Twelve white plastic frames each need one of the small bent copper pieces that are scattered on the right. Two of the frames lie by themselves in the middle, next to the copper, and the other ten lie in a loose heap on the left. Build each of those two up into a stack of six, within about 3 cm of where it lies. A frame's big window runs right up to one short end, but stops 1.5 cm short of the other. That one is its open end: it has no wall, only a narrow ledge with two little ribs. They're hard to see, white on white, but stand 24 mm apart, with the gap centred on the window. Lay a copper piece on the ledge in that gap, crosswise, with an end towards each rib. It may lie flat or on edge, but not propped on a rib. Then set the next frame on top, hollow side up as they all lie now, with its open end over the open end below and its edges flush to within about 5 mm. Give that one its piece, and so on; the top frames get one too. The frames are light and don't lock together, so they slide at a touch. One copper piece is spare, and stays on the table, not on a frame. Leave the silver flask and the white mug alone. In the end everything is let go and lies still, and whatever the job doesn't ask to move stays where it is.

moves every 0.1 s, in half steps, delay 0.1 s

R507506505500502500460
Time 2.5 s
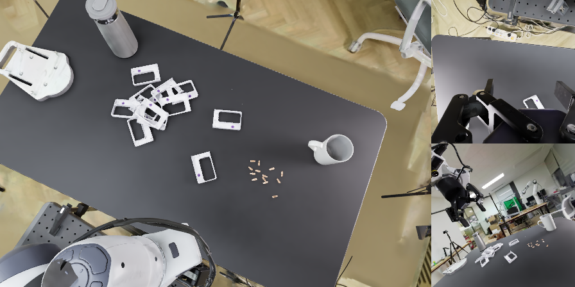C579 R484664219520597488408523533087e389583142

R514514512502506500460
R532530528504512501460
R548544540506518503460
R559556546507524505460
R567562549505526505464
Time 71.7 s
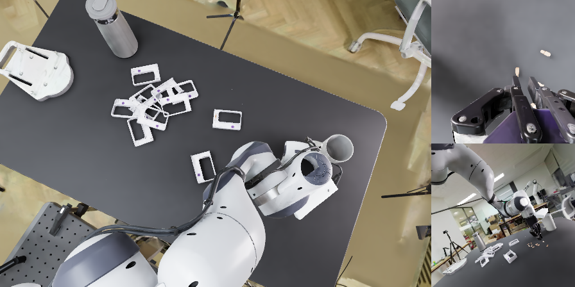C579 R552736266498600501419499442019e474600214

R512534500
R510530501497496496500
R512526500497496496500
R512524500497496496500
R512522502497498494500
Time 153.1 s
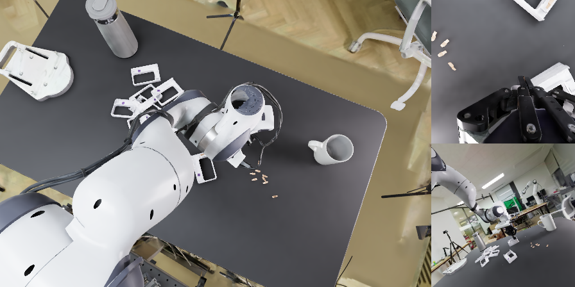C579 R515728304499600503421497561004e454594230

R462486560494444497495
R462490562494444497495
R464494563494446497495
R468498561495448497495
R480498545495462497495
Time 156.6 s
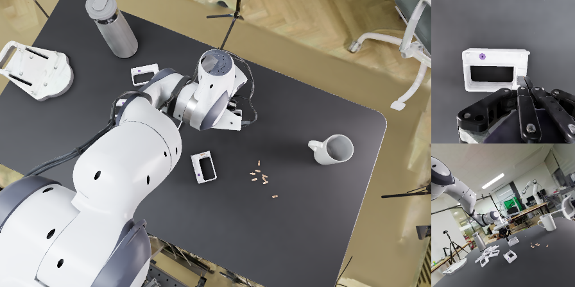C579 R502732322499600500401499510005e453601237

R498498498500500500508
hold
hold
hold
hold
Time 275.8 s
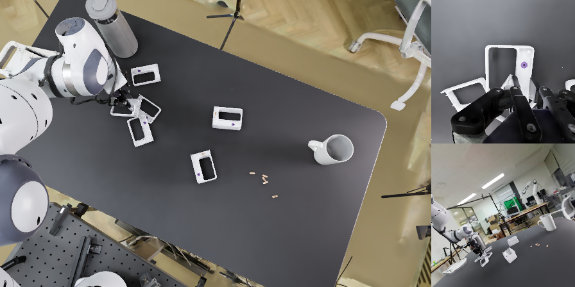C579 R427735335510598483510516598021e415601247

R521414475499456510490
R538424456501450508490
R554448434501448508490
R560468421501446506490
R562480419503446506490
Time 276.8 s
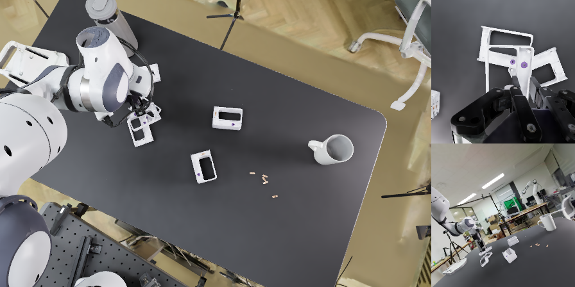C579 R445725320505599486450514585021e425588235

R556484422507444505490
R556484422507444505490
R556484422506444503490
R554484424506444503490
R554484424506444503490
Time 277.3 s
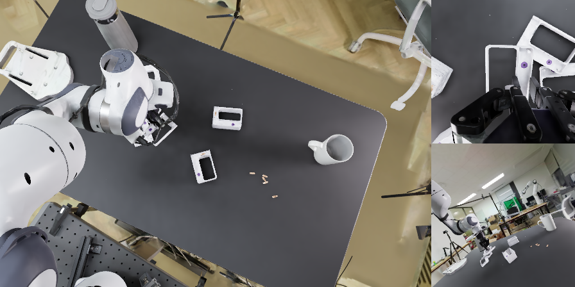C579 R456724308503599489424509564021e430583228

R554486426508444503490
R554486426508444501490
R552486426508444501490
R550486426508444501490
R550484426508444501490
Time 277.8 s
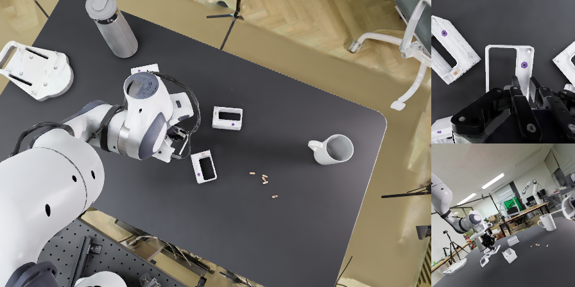C579 R468725297501600492407504536021e435580222

R551484428508444501490
R551486428508446501490
R547486431508446501490
R542486438508452501490
R529486450508462501490
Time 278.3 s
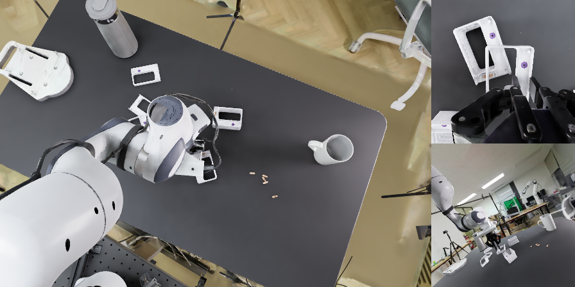C579 R480725286500600495400500503021e438578217

R521486459508468499490
R515488466508472499490
R510488468508474499490
R508488473508478499490
R507488475508482497490
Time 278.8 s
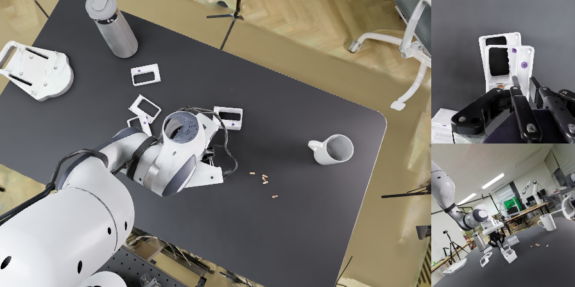C579 R485725280499600496401498486021e440577214

R503488479508488497490
R502492482506488497490
R500496482506486497490
R502500484506484497490
R500498486506488497490
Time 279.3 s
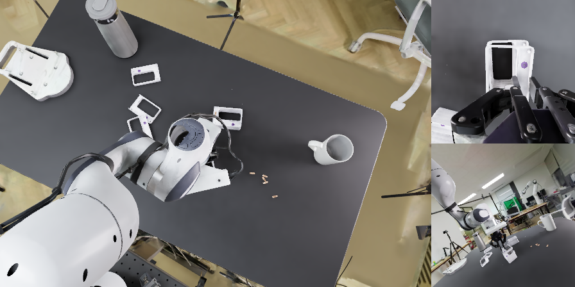C579 R487725278498600497403498477021e441577213

R496498488506494497490
R495496493506496497490
R493496495506498497490
R493496495505498495490
R495494495505498495490
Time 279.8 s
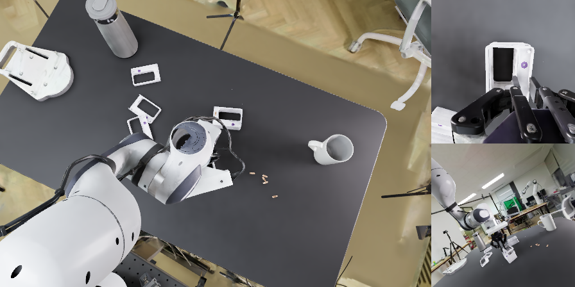C579 R487726278498600498403498475021e441577212

R495494493
R495492493
R497490494
R500492498
R502494500
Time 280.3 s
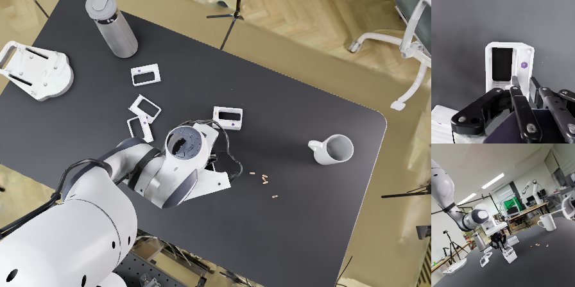C579 R486725277500600500403500474021e440576211

hold
hold
R500504500
R500504500
R502504500
R502504500
R502504500
R502504500
R502504500
R502504500
R502504500
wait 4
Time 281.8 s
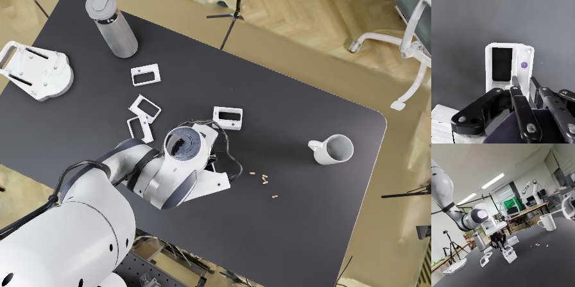C579 R486725276500600500404500474021e440576211

hold
R503506504
R501512504
R501512504
R503512504
R503512506
R503510508
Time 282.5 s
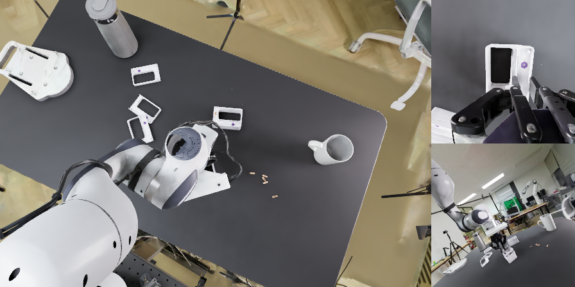C579 R486727276499600499404499474021e441577212

R503510506
R503510506
R503510506
R505508505
R505508505
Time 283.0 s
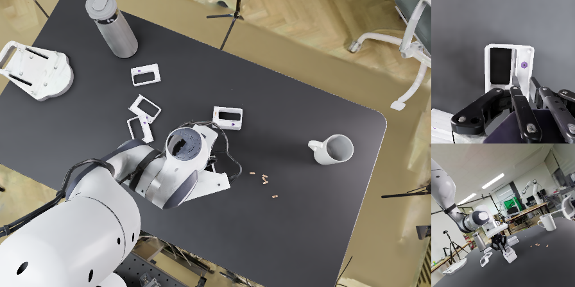C579 R486728276499600499404499473021e442577213

R505504505
R505502505
R505502505
R505502505
R503502504
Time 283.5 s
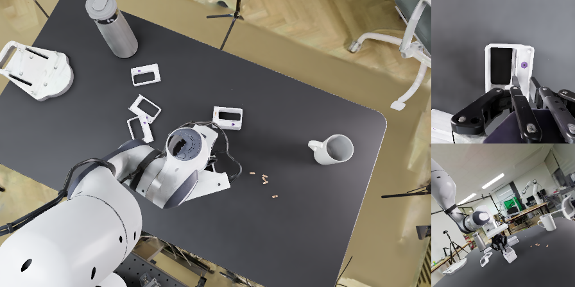C579 R486729276500600500404499473021e442578213

hold
hold
R500500500500502500524
R500500500500502500524
R500498500500502500524
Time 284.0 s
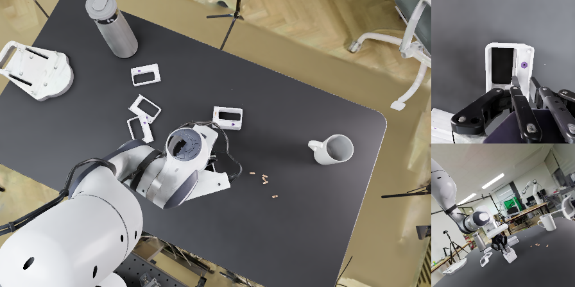C579 R487729277500600500403500474029e442578213

R500500500500502500516
R500500500500500500507
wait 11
R498492500
R498484500
R504470499500510500475
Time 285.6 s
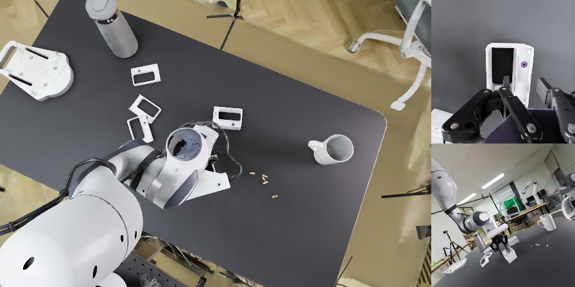C579 R487729277500600500403500474045e442578213

R508456497500518500475
R519452493498534500478
R529454490498544502487
R537462489498552502500
R541472488499554504500
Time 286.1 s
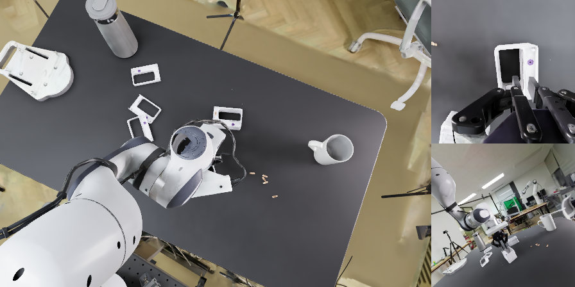C579 R492724277502600500400502491019e442577212

R541480490499556504500
R539486493499558504500
R540490495499558504500
R540496497499558506500
R542500498499558506500
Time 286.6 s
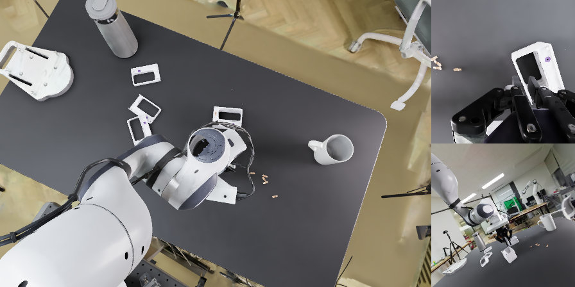C579 R502721275503600500403502525019e443577211

R544502498501558506500
R544502500501558506500
R544502500499558506500
R544502500499558506500
R544502500499558506500
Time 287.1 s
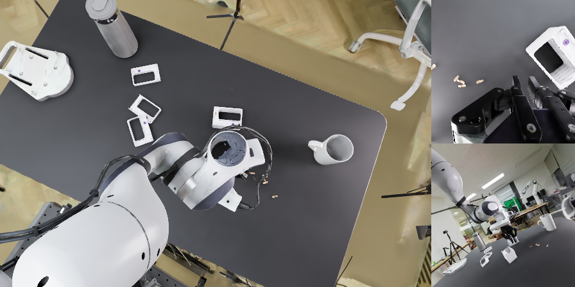C579 R512721274503600500417502556019e446579213

R544504500499558506500
R544506500499558506500
R543510502501558506500
R543514502501558506500
R539520503501558506500
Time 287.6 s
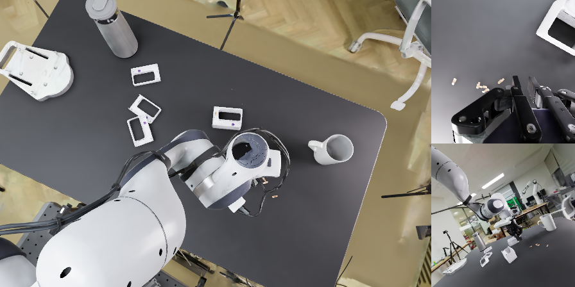C579 R522722273503600501440501580019e450582216

R539526503499558506500
R533534504499558506500
R529540504499558508500
R525546505501558508500
R523550505501558506500
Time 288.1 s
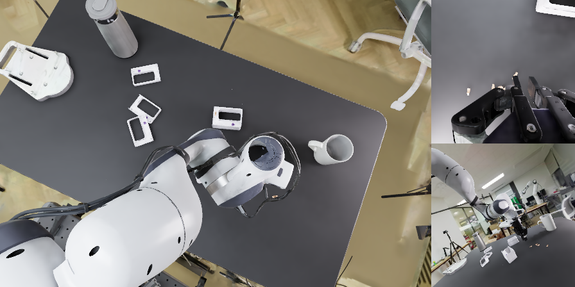C579 R529728272502600500471501596019e454587221

R515536506501542506500
R513534506501538504500
R511532509503538504500
R511530507503538504500
R507524507502528502500
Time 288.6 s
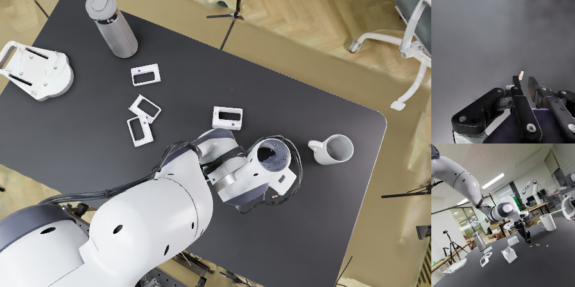C579 R532734271501600499494501600019e457592224

R505522507502520502500
R501520508502516502500
R501520508502514502500
R501520506502514502500
R501520506502512502500
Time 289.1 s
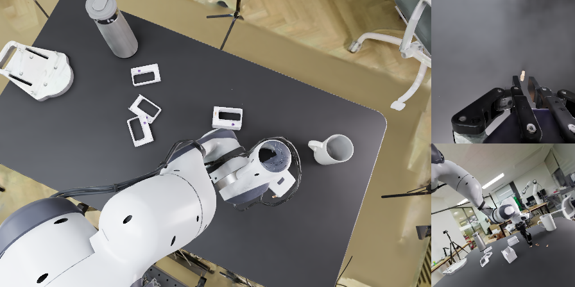C579 R533737272501600499502501600019e458594226

R499520506503510504500
R499514506503508504500
R499510506503506504500
R497506506502506502500
R497504506502506502500
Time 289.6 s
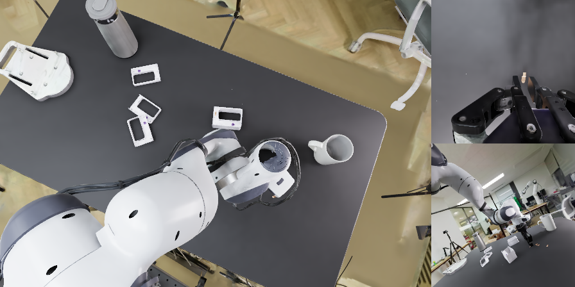C579 R533740272501600499503501600019e459596227

R497502506502506502500
R497502505503506504500
R497502505502506502500
R496502503
hold
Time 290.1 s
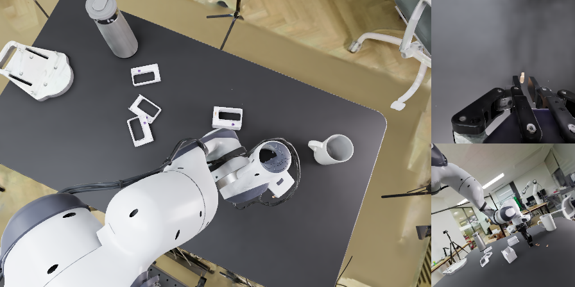C579 R533740272501600500506500600019e459596228

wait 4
R502500500
R502502500
hold
R502504500
R502504500
R502504500
R502504500
R502504500
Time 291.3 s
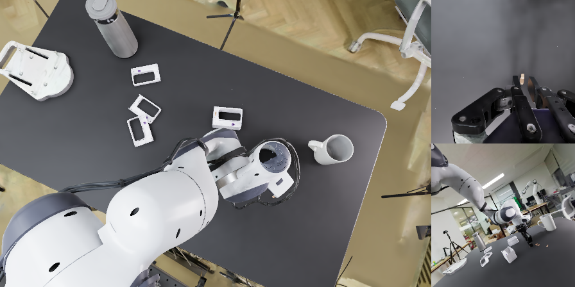C579 R533740272501600500506500600019e459596228

R502504500
R502504500
R502504500
R502504500
R502504500
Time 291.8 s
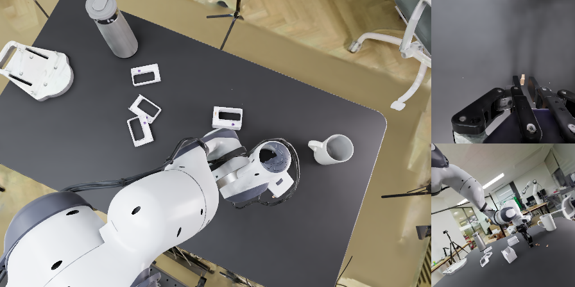C579 R533741272500600500506500600019e459597228

R502504500
hold
hold
hold
hold
hold
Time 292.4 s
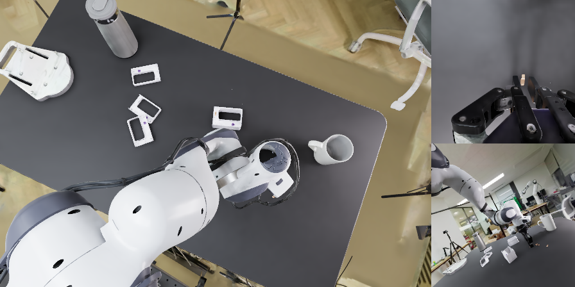C579 R533742272501600500506500600019e460597228

hold
R500502500500500502480
R500502500500500502480
R498502500500500502483
R498502498500500502493
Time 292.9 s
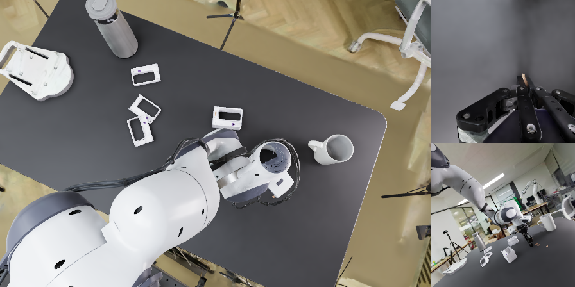C579 R534742272501600500507500600004e460597228

R498502498500500502495
R498502498500500502495
R498502498498498500495
hold
hold
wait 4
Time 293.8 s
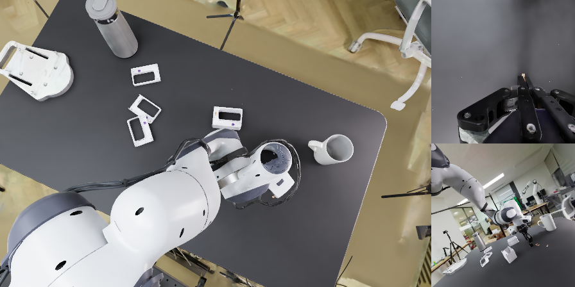C579 R534742272500600500506500600004e460597228

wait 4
R498494498
R498488498
R500470498
R502452498500498500495
R500414498502492500495
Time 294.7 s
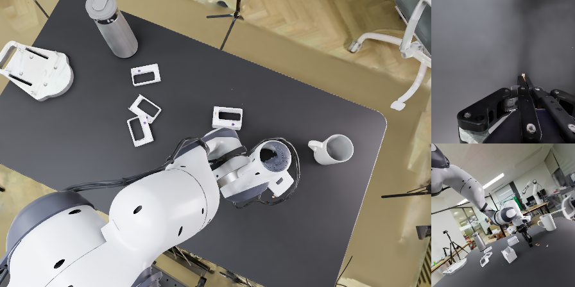C579 R533742273500600499505501600004e459597228

R498378500502488500495
R465368511502482500495
R432370521504480499495
R405406525504480499495
R390438523504482497495
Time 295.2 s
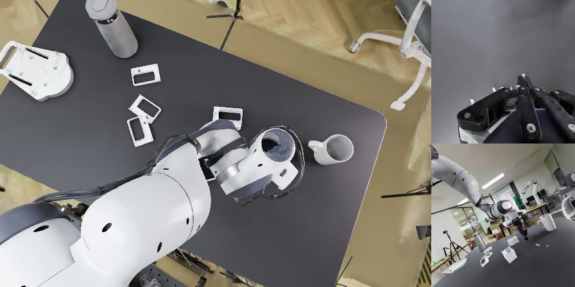C579 R528726277499600499494501600004e453589224

R393464517502484498495
R397474516502486498495
R404476521504488497495
R410474522505488495495
R412474524507490495495
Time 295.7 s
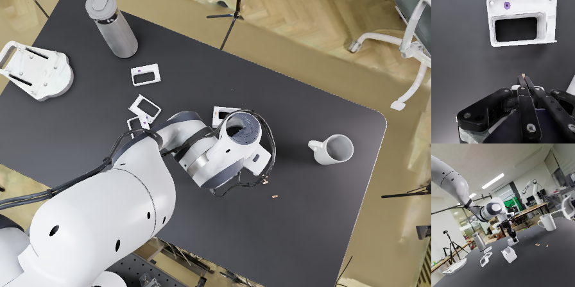C579 R509724283498600497482503598004e445584223

R418474523507490495495
R426474520507492495495
R445472514507496495495
R457476510507498495495
R465478507507498495495
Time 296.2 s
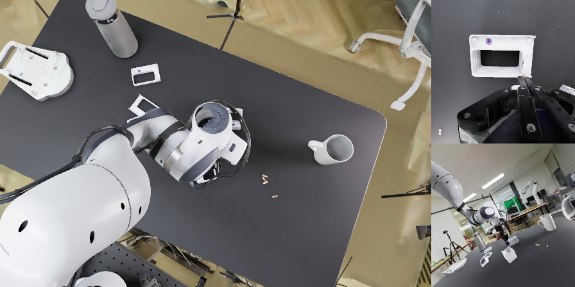C579 R496725287498600497474503597004e441582222

R469482506507498495495
R478480503507500495495
R486486502507502495495
R494488501507504495495
R496488499507504495495
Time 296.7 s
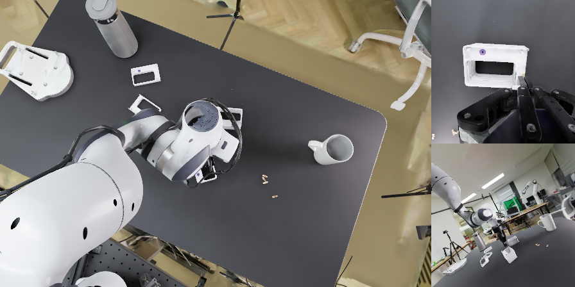C579 R493726288498600497472502596004e440582222

R498490500507504495495
R498492502505504495495
R498494502506504497495
R501494504506504497495
R501496504506504497495
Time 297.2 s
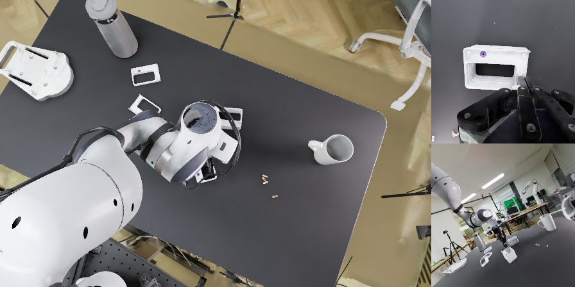C579 R492727287498600497471502596004e440582222

R503496504507504495495
R503496506507504495495
R503494506508504497495
R503492506506504497495
R503490506506506497495
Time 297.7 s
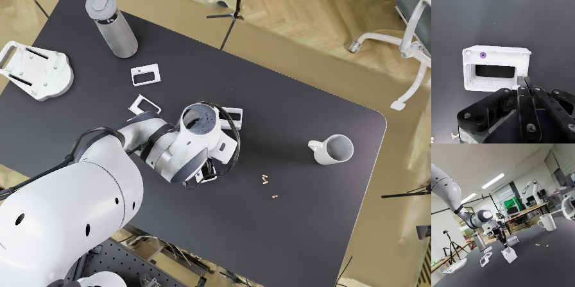C579 R492728287499600497471502596004e440582223

R503490506508506497495
R503490506508506497495
R501490504506504497495
R500490500
R498490498
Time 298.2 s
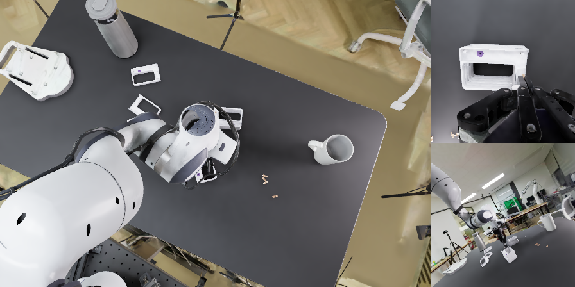C579 R493728288500600499473501596004e440582223

R497490496
R497490496
R497494496
R498496498
hold
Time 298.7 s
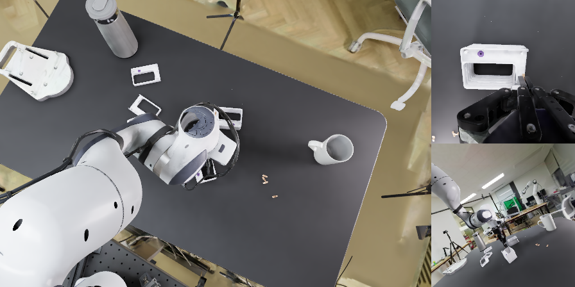C579 R492726288500600500474500596004e440581222

hold
hold
R500502500500500500514
R502502500500500500508
R502502500500500500508
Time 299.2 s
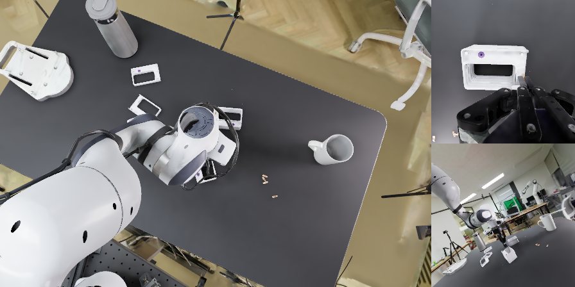C579 R492726288500600500474500596014e439581221

hold
hold
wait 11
R500494502
R500486502
R495472505500490500530
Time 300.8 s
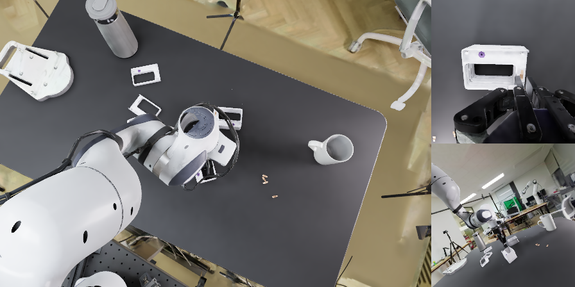C579 R492726288500600500474500596013e439581221

R489456506500482500530
R471454512502468500527
R454456516500456500518
R439466514500450498510
R431476512498446498500
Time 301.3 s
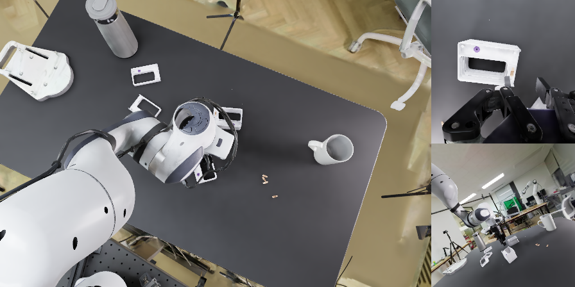C579 R489722292501600503458498591043e438579219

R429484510500444498500
R431488512499444496500
R433488513501444496500
R435488515501444494500
R435488515501444494500
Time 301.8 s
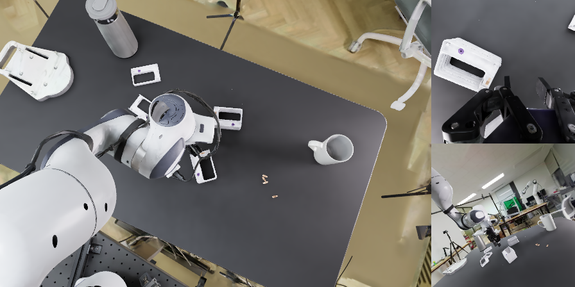C579 R477721296500600504431498572043e435578218

R438488517501444494500
R438488517501444494500
R438488517503444494500
R438488517503444494500
R438490517503444492500
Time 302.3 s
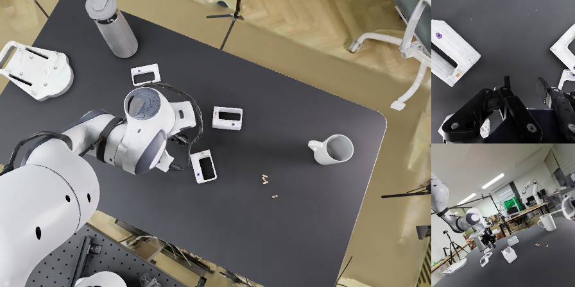C579 R465721301501600506411498545043e432577218

R438488517501444492500
R438488517501444492500
R438490517501444492500
R440492518503442492500
R442498516503442492500
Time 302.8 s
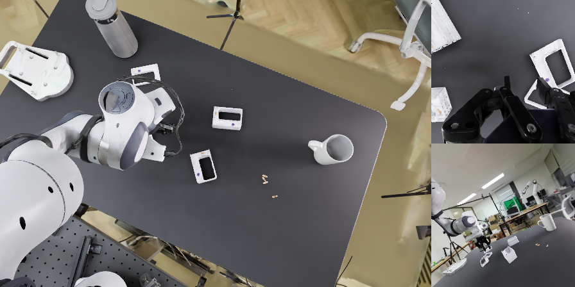C579 R455721305502600507401501517043e430577219

R446502516501446492500
R461502509501460492500
R469510510501464494500
R477518509501468494500
R479522507499470494500
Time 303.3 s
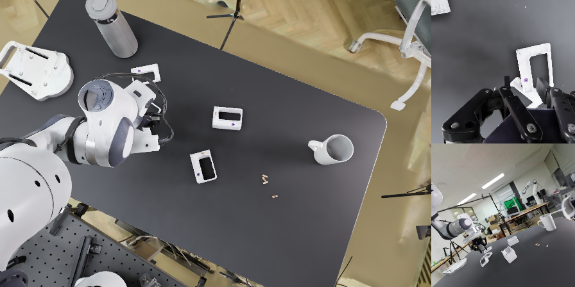C579 R446721308503600509401504490043e429577219

R481524507499474494500
R485520508499478496500
R487518508501480496500
R489518510501480496500
R489520510501480496500
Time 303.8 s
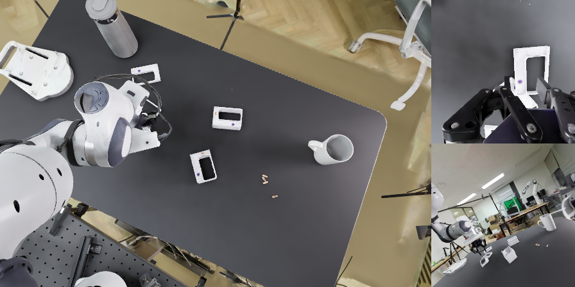C579 R444724308504599510403506476043e429579222

R489520508499482496500
R491514507500486498500
R493510507500490498500
R495504509500492498500
R497502508500494498500
